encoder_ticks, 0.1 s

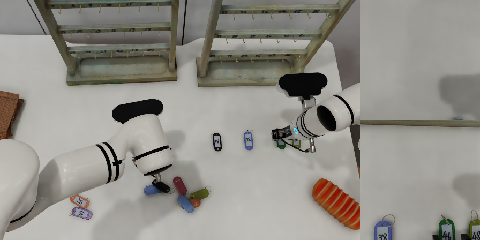R joints 47 86 -137 -54 69 59 23, 423 -306 35, 18 -3 -98, 5 -100 4, 31. L joints -75 -117 153 46 -62 -58 -81, 372 29 31, 20 3 -98, 18 -98 1, 21. Camera 151 3 866, 36 -5 -93, -2 -100 4
2583,3024,490,1439,2830,2715,2305,31,1192,716,3789,2573,1343,1391,1121,21

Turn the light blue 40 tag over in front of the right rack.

2594,2965,504,1356,2844,2768,2341,30,1156,780,3803,2662,1300,1356,1081,16
